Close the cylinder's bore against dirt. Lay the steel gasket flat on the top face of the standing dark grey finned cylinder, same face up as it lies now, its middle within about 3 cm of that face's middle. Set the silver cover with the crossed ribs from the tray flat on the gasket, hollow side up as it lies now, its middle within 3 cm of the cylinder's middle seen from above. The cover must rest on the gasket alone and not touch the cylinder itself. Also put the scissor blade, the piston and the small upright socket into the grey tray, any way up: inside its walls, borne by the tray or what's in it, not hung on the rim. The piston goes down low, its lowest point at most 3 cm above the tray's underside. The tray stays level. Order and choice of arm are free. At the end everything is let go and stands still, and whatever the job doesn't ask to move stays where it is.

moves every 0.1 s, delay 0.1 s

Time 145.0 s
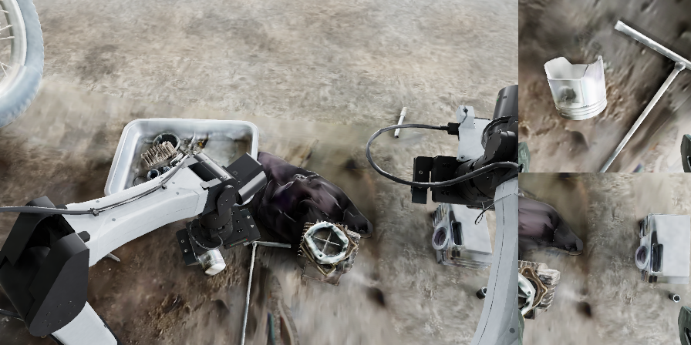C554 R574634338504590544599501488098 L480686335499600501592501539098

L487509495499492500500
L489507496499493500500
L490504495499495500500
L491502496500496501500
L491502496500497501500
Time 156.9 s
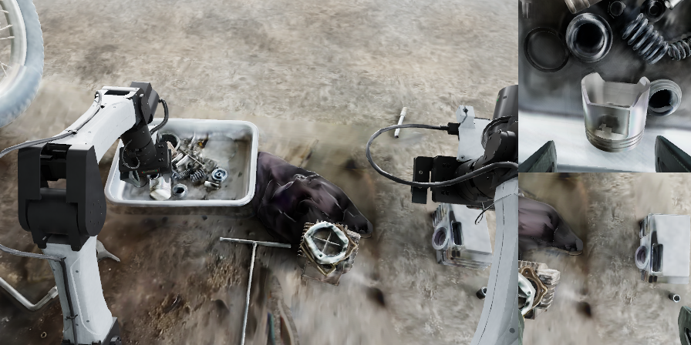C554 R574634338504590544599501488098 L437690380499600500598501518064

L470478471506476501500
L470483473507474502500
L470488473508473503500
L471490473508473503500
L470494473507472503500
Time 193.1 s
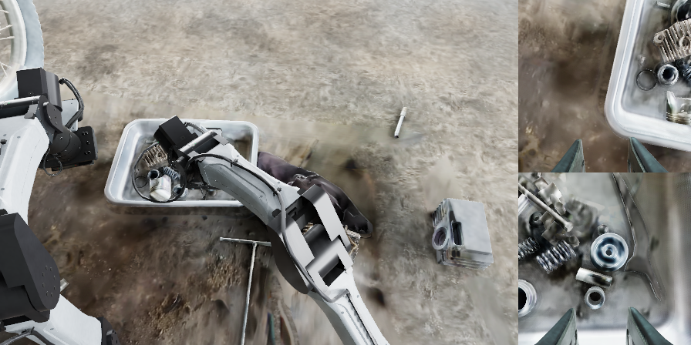C554 R473686382501587549600500498032 L408664376491591540597500523030

R517472473
R511487480
R505499487
R503510492498500498500
R503514492497500497500
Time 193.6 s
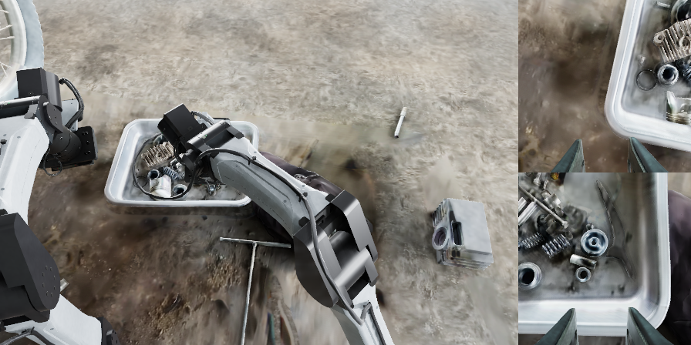C554 R477674376499586551600502498032 L408664376491591540597500523030

R502511494498500498500
R501509494
R501507496
R500503498
hold
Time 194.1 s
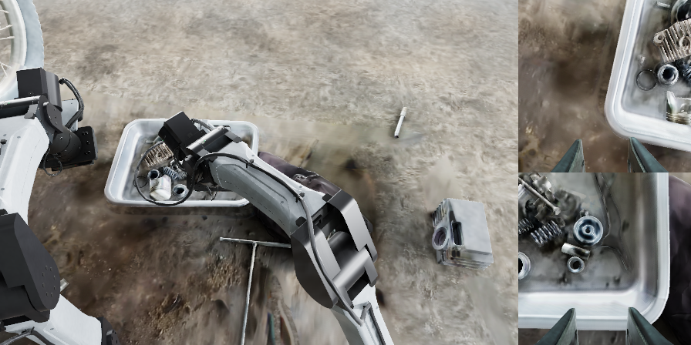C554 R478678374501588548600499499032 L408664376491591540597500523030

R499498501
R500498501
hold
hold
hold
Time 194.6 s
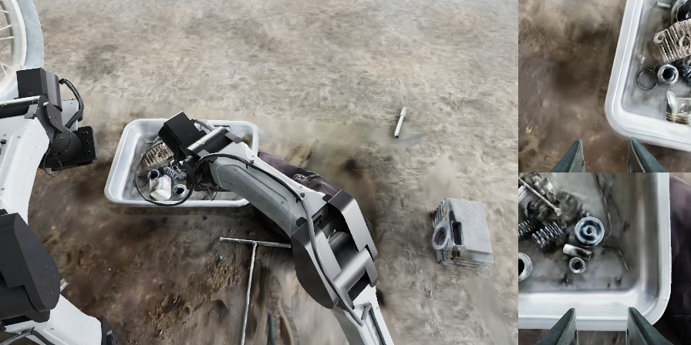C554 R478677374501587549600500498032 L408664376491591540597500523030

hold
hold
hold
hold
hold
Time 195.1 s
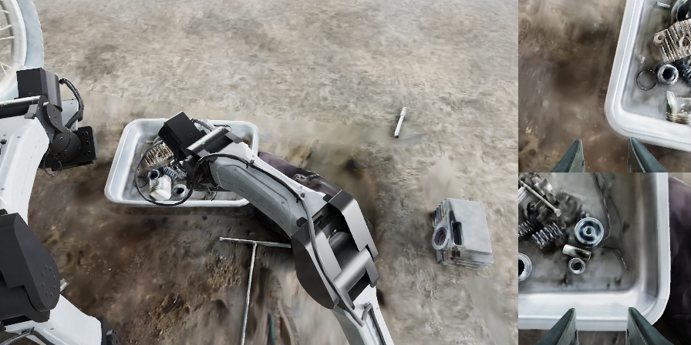C554 R478677375501587549600500498032 L408664376491591540597500523030

hold
hold
hold
hold
hold
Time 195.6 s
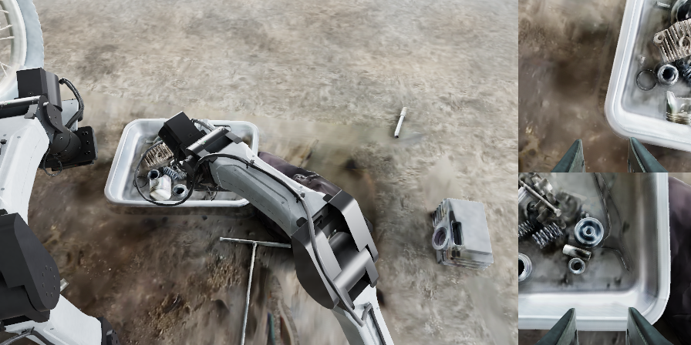C554 R478677375501587549600500498032 L408664376491591540597500523030

hold
hold
hold
hold
hold
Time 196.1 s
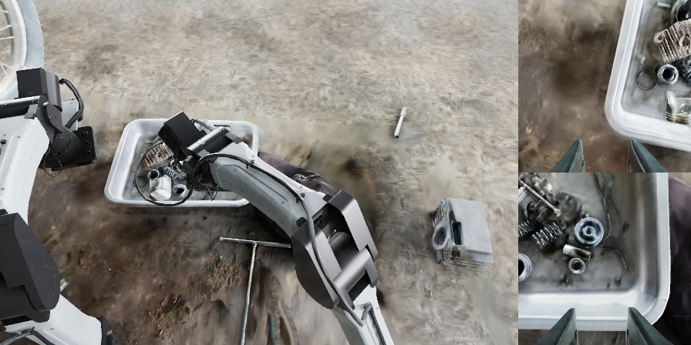C554 R478677375501587549600500498032 L408664376491591540597500523030

done
